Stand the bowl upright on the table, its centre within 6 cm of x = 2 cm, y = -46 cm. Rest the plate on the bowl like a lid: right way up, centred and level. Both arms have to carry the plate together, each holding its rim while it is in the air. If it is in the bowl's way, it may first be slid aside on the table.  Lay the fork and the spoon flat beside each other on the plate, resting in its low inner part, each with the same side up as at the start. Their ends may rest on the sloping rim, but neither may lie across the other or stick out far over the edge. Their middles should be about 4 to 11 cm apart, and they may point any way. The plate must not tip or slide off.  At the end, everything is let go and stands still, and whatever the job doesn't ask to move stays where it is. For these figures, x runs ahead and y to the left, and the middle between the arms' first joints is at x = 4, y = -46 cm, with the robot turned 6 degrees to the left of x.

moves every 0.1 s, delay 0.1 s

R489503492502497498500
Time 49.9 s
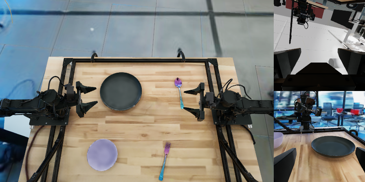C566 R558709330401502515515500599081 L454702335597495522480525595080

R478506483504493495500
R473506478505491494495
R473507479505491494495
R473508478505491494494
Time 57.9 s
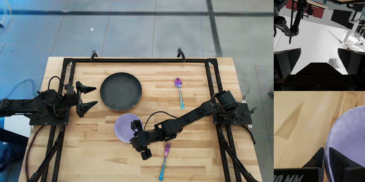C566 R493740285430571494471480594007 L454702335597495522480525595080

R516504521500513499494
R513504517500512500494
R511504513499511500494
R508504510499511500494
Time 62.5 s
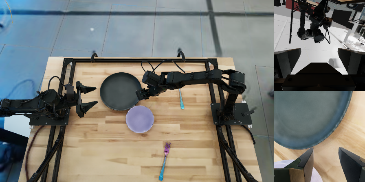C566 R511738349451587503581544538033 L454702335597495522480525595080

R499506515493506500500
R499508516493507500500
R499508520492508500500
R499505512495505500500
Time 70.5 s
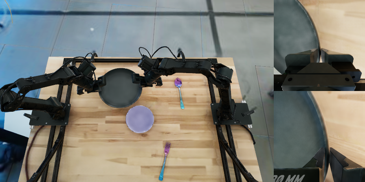C566 R507738362452588495587548508006 L450738356547588504413548490007

R503486495 L503486495
R505487494 L504486494
R505488492 L504488492
R505490491 L505489491
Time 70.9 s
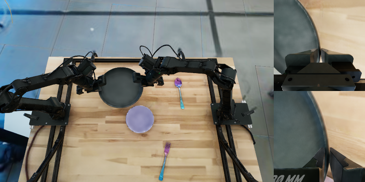C566 R508734361452588495587548508006 L451734355547588505413548490007

R506491490 L506490490
R507492489 L507491490
R507493488499500500495 L507493489
R507495489 L507494489
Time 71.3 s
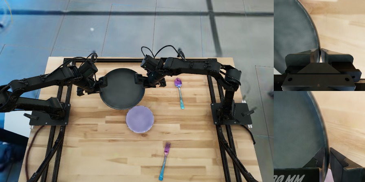C566 R510729356452588495587548508006 L454729350547588505413547490007

R507496488 L507495488
R507497487 L508495488499500500494
R508498487 L508497488
R508499487 L508498488
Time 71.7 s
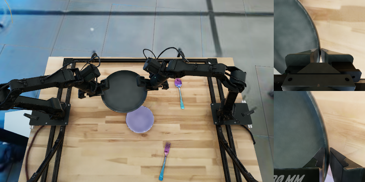C566 R513728351452588494587548508006 L457728346547588504412547490007

R507499487 L508499487
R507500487 L508499487
R508501487 L508499488
R508501488 L508499488
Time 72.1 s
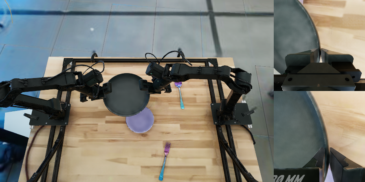C566 R516727346452588494587548508006 L460727341547588504412547490007

R508501488 L508499488
R508500488 L508500488
R508501487 L508500488
R507501487 L508499487
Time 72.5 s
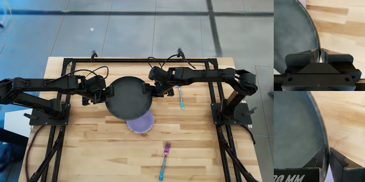C566 R519727342452588495587548508006 L463727336547588504412547490007

R508501487 L508499487
R508501487 L508499488
R508501487 L508500488
R507501487499500500495 L508500488500500499494
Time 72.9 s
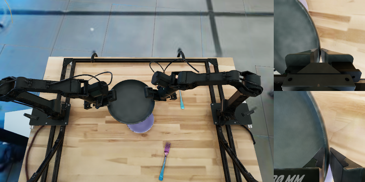C566 R522728336452588495587548508006 L466727331546588504412547490007

R507500488 L508499488
R508500487 L508498488
R508500487 L508499487
R508501487 L508499487
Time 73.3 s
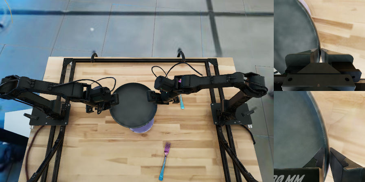C566 R525728331452588495587548508006 L469727326547588504412547490007

R508501487 L509499488
R507501487 L509499488
R507501487 L508499488
R507500488 L508499488
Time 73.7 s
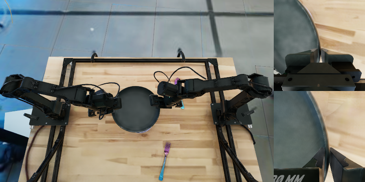C566 R528728326452588495587548508006 L472728321547588504412547491007

R505500492 L505499492
R504500493 L505499493
R505501492 L505500492499500499494
R505501492 L506500492
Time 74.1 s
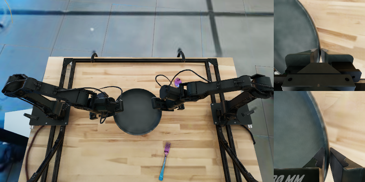C566 R531728323452588495587548508006 L474727317547588504412547491007

R504502492 L505500493
R504502493 L505500493
R504502494499500500495 L505501494
R503501495 L504501494
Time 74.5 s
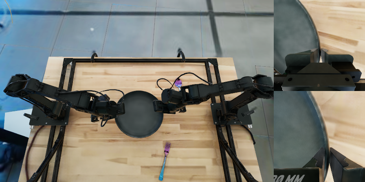C566 R532728320452588495587548508006 L476728315547588504412547490007

R502503495 L503502495
R502504496 L503503496
R502504496 L502503497
R502504497 L502503497
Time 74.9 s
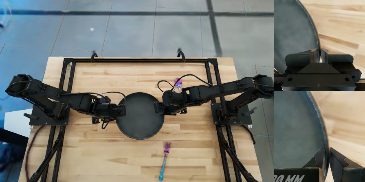C566 R533730318452588494587548508006 L477729313547588504412547490007

R501504497 L502503498
R501503498 L502503498
R501503498 L502503499
R500504499 L501504500
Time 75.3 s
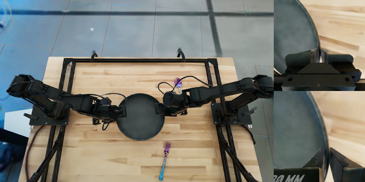C566 R534731317452588494587548508006 L477731312547588504412547490007

R500505499 L501504500
R500505500 L501504500
R500506500 L501505500
R500505500 L500505500
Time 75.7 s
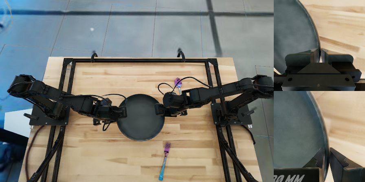C566 R534733317452588494587548508006 L478732312547588504412547490007

R499502499 L500502500
hold
hold
hold
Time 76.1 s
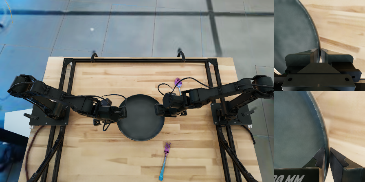C566 R534734317452588495587548508006 L478733312547588504412547490006

R500500500500500500527 L501499500500500500526
R500500500500500500527 L500500499500500500526
R500500500500500500520 L501500500500500500520
hold
hold
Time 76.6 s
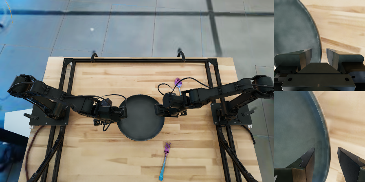C566 R534734317452588494587548508031 L478733311548588504413548490030

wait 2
R501498500 L497495500
R503496500 L494491500
R503494500 L494489500
R503493501 L495489499
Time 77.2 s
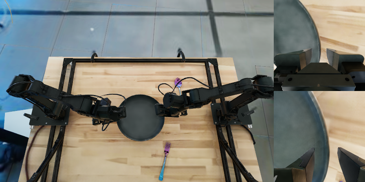C566 R535733317452588494587548508031 L477731312547588504412547491031

R502496501 L497493499
R502496500 L496494500
R502496501 L495493501
R502496501 L495493501
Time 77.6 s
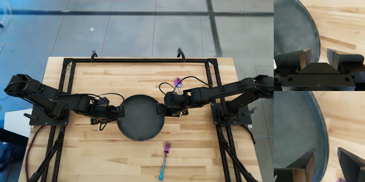C566 R535731317452588494587548508031 L475728311547588504412547491031

R502496500 L496494500
R502496500 L495495500
R502497500 L495495501
R501497501 L496495500
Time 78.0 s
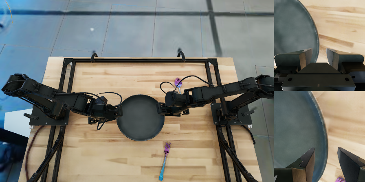C566 R536730317452588495587548508031 L473726311547588504412547491031

R501497500 L497496501
R501497500 L497496501
R502498500 L497496501
R502497501 L497496500
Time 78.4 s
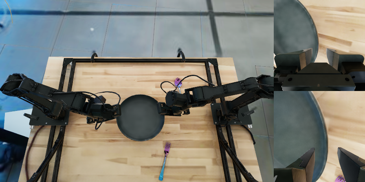C566 R537729318452588495587548508031 L471724312547588504412547491031

R501497500 L496497500
R500498500 L497498500
R501498500 L498497501
R501497501 L497498501
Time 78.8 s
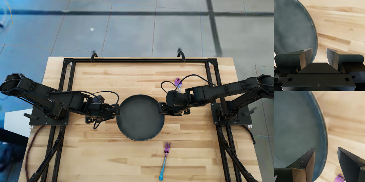C566 R537728318452588495587548508031 L470723312547588504412547491031

R502498501 L496497501
R501497500 L496497500
R501497500 L496497501
R501498500 L497498501
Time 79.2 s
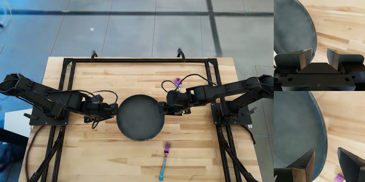C566 R537727318452588495587548508031 L469722312547588504412547491031

hold
hold
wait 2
R508502512498499496500
R516503524495499492500
